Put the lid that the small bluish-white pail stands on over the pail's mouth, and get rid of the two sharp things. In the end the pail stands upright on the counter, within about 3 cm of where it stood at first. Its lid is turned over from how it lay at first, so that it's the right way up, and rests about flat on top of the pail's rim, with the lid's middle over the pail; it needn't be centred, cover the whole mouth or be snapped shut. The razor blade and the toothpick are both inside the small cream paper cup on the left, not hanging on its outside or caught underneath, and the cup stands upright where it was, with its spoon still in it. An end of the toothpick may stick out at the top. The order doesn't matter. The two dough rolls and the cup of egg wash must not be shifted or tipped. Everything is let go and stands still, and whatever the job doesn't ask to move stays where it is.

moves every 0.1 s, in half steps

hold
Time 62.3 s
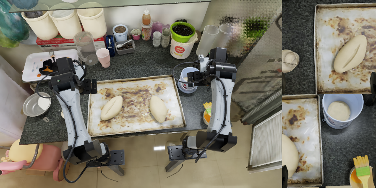C559 R567669373497588547600499508098 L429667361494587548600501509098

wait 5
R509516513498514504460 L467518492496490498495
R517532526493530507460 L434538483494480497495
R530554541491548511475 L392562474490468495492
R540566555489562513493 L374572472490466495492
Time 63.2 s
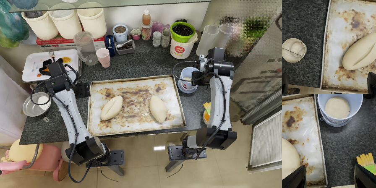C559 R568675376498591542600504496055 L416675356489591541597500526090

R548570562491572513500 L366574477492468495492
R551568566491578511500 L361580481492470495492
R553570566493582511500 L361584483494470495492
R555570566491584511500 L361584483496470496492
R555570562491584511500 L361586485498468498492
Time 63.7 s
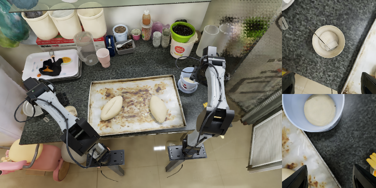C559 R575689387505595532590509457053 L390691348484594529586499551077

R558568559491582511500 L357588482498468498492
R554550556495576508500 L363598483498468500492
R552536556499572506500 L365606479498466500492
R545524547500562504500 L389616484500470502492
R540522539500554502500 L411624488500474504492
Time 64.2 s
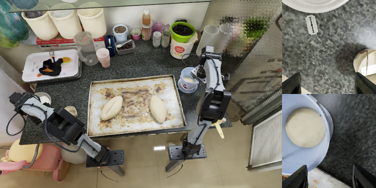C559 R583704398508598519561510421053 L363715343482596521571498570061

R530510521500538500500 L440612493500480504492
R523500511500524498500 L454594499501486506492
R520490504500514496500 L466552502503490508492
R520488504501510494500 L474524501503492506492
R518492502499508494500 L480508500503494506495
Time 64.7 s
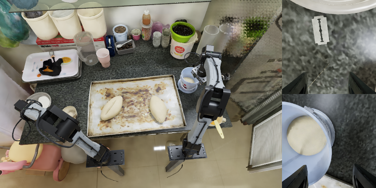C559 R584705400509598518552511415053 L358728343479596520567499574047

R516496500499508494500 L488506497502494502500
R516496500499506494500 L492508495
R516496498498506496500 L499510494
R516496500498506496500 L499510494
R516496498499506494500 L499510494
R516496500498506496500 L499510494
R516496500498506496500 L499510494
R516496500498506496500 L499510494
R516496500498506496500 L501510494
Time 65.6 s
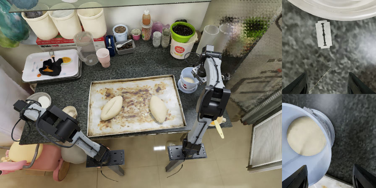C559 R585705400509598518551511415053 L356728343478595521566499575047

R516496500499506494500 L500508496
R514496498498504496500 L500506498
R508498497 L500504498
R506498497 L500504498
R506498499 L500504498
R506498497 L500504498
R506498499 L500504498
R504498496 L500504498
R504498496 L500504498
R504498496
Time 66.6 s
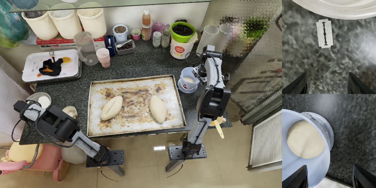C559 R586705401510598519550511414053 L356729342478595521566499575047

R504498496
R504498496
R504498496
R504498496
R506508503 L491508507495500493500
R505520509 L482516514489500489500
R505532511 L474518521484500484500
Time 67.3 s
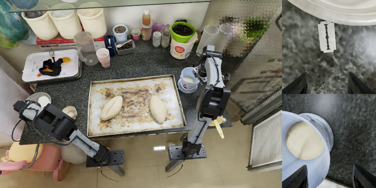C559 R587706401511598518550510414053 L353733343481597518565499576047

R503536510 L475512523482502480500
R503538508 L486512519484502480500
R500542504 L500516514484502480500
R500540502 L515516506486502482500
R500538502 L518512504488502485500
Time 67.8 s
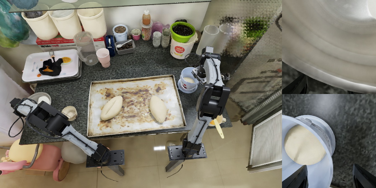C559 R587710403511598518550511414053 L347738346487599511564500577047

R500534502 L518508504491502489500
R498534500 L513506506493502491500
R498532498 L513504506495504493500
R496534498 L511506507495504493500
R496534498 L511512507495504493500
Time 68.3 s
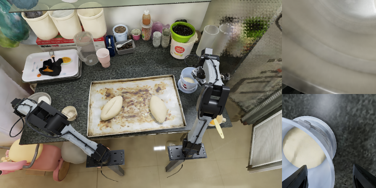C559 R587713403511598519550511414053 L348740346490599508564500577047

R496532498 L511514507495504493500
R496528498 L513514507495504493500
R496524496 L513514507495504493500
R496522496 L513514507495504493500
R497520494 L513512507497504494500
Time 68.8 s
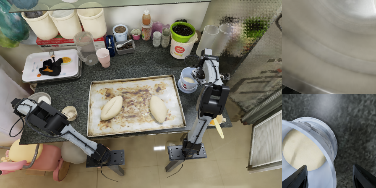C559 R587714404511597519550511414053 L348740346490599508564500577047

R495520493 L513512507497504494500
R495520491 L511512505497504494500
R495520491 L511512505497504494500
R495522491 L513512506497504494500
R495520493 L513512506497504494500
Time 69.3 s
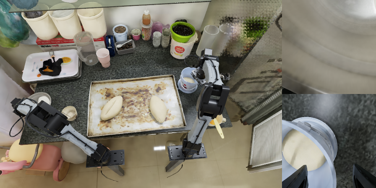C559 R587714404511597519550511414053 L347740346491599508564500577047

R495520493 L513512506497504494500
R495520493 L511512505496504496500
R497520494 L511512505496504496500
R497520494 L511512505496504496500
R495524493496500500460 L513512506497504494495
R495528493496500500460 L513512506497504494495
R495528493496500500468 L511512505496502496492
R495524493496500500487 L510512503496502496492
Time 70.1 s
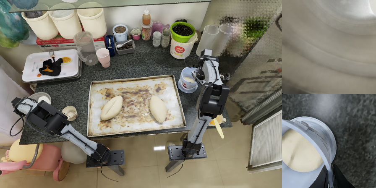C559 R588715404512597519549511413006 L348740347491599508565500576038

R494520495496498500495 L508512501496502496492
R492520495496498502495 L508512499496500496492
R492520495496498502495 L506512497496500496492
R492520495 L507512495496500496492
R492520495 L507512495496500496492
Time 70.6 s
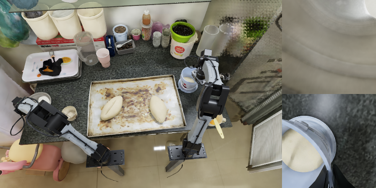C559 R588715404512597519549511413006 L348740347491599508565500576024

R492520495 L507512495496500496492
R492518495 L507512495496500496492
R495518493 L509514495497500494492
R497518492 L509512495497500494495
R497516492 L507512495496500496495
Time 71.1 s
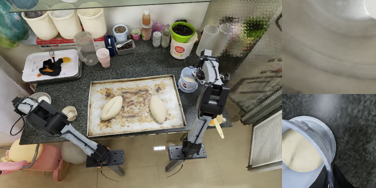C559 R588716404512597519549511413006 L348740347491599508565500576021

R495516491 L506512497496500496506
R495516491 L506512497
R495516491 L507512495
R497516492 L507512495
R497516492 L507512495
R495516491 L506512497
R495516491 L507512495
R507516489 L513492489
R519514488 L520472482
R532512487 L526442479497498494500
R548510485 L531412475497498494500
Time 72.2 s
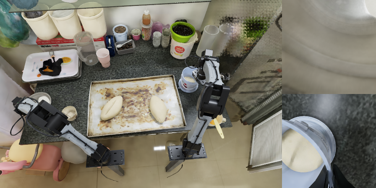C559 R590716404512597520549511414006 L349740347493600507565499576021

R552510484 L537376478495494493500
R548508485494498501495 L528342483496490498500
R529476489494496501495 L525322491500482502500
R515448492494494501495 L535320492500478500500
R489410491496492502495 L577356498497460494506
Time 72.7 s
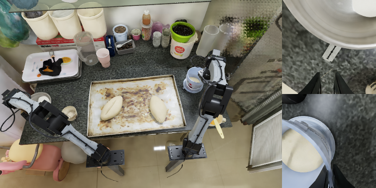C559 R597714403512598517548509413006 L350720346494600504557500582017

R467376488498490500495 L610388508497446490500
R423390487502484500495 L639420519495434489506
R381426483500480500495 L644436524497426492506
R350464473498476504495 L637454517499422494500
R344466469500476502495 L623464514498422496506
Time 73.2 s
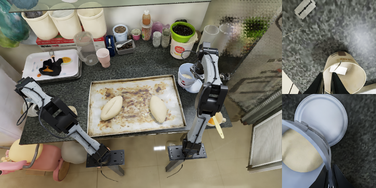C559 R583705404510598516557507418006 L370713353500600500528500596011

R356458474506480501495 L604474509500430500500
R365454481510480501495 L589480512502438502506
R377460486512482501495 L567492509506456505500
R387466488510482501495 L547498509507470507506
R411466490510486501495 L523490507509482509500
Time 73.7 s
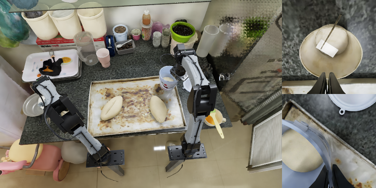C559 R552706402507599515572506431006 L388718355505600494496506600005

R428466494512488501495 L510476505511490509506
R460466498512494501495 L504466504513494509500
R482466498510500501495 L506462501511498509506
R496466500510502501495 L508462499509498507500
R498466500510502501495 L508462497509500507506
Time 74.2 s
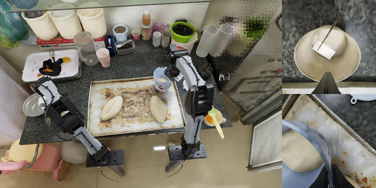C559 R545706401506599516575506434006 L388719356503600496492504600000

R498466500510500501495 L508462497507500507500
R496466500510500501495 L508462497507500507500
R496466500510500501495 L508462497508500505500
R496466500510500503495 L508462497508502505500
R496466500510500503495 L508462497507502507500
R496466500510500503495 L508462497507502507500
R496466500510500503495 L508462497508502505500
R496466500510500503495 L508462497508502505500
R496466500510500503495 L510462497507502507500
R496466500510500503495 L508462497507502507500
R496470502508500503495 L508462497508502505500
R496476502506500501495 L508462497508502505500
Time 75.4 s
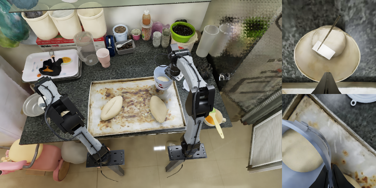C559 R545703401506598519575508434006 L388719356503600496492504600000

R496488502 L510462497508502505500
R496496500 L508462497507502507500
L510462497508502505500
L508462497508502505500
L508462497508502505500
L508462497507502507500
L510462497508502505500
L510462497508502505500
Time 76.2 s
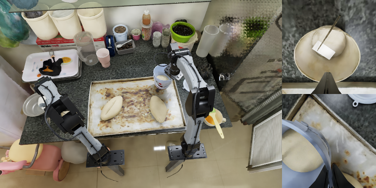C559 R544701402506598521575510434006 L388719356503600496492504600000

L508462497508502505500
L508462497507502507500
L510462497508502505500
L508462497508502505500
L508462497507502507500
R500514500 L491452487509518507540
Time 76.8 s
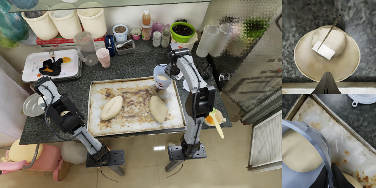C559 R545701402506598520575509434006 L388719356503600496492504600009

R500528500 L473442475509536509540
R500540500 L450432462511562511527
R500552498 L431422454510578515507
R500552502 L425428451510592517500
R499548508 L429442452508600515500
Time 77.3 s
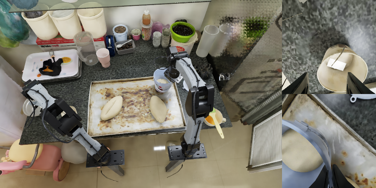C559 R545709400507598517575506434006 L375714350497600501525499597045

R499544510508500503495 L432462456508606515500
R499540510508500503495 L430476464510608515500
R499538508508500503495 L426498474512610515500
R499536508506500503495 L419512485516610516500
R499532508506500503495 L426540496520600516500
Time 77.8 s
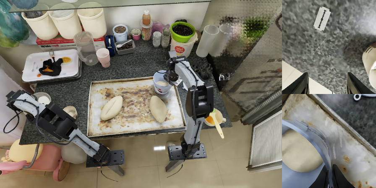C559 R545715400506598518575507434006 L361717339496600506573499569045

R499530506 L435558503522588517500
R500528502 L455562511521568514500
R500526500 L472564515519552510500
R500526498 L484536518515536508500
R500526498 L488508519515524508500
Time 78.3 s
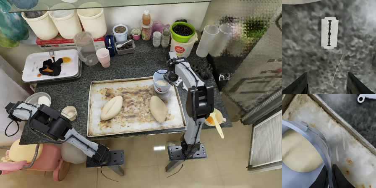C559 R545715402506598521575509434006 L354731338495599512590499543045

R500526496 L492488517513516507500
R500524496 L496484514511510505500
R500524496 L503486510510508503500
R500524496 L505486511510508501500
R500524496 L505486509510508501500
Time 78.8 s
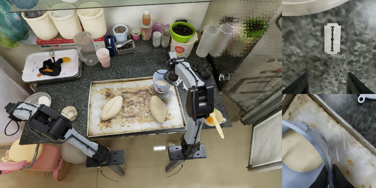C559 R545715402506598521575510434006 L353731339493599514591500541045

R500524496 L505484509510508501500
R500524496 L505484509510506501500
R500524496 L505484509510506501500
R500524496 L505484509510506501500
R500524496 L507484509510506501500
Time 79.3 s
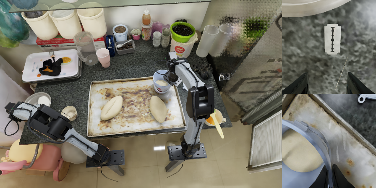C559 R545715401506597522575511434006 L353731339493599514592501540045

R500522496 L507484509510506501500
R500522498 L507484509510506501500
R500522498 L505482509510506501500
R500522498 L505482509510506501500
R500522498 L505482509510506501500
R500522498 L505482509510506501500
R500522498 L505482509510506501500
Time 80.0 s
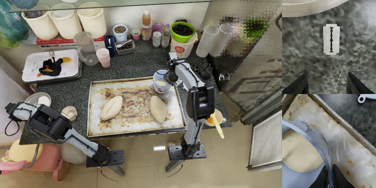C559 R545716401506597522575511434006 L353731339494599515592500540045

R500520498 L505482507508506501500
R500520498 L503482506506504503500
R500522498 L502482504
R500522498 L500482502
R500520498 L500482502
R500520498 L498482502
R500522498 L498482502
R500522498 L495490511496498502500
R500520498 L492498521488496497500
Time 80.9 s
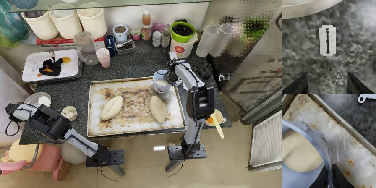C559 R545716401506597522575511434006 L353731340495598517592498538045

R500520498 L487508529482492496500
R500522498 L487524531475490491500
R500520498 L502538518473488487500
R500520498 L507538507473488487500
R500522498 L509528495477488489500
